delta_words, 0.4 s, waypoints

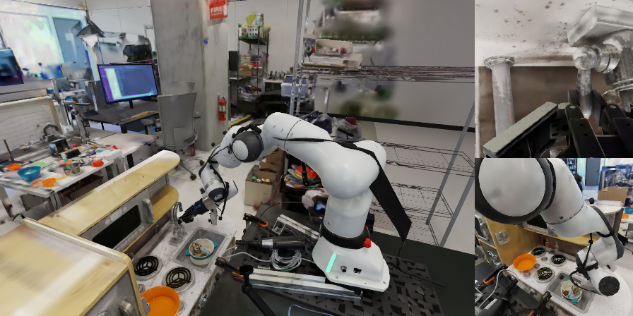R -295 811 998, -84 54 -12, 5 -15 -99, 20. Camera 894, 0 42 91, 100 0 0

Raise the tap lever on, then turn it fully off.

R right 4 up 2 near 2 tipnear 1 cw 1 close 20
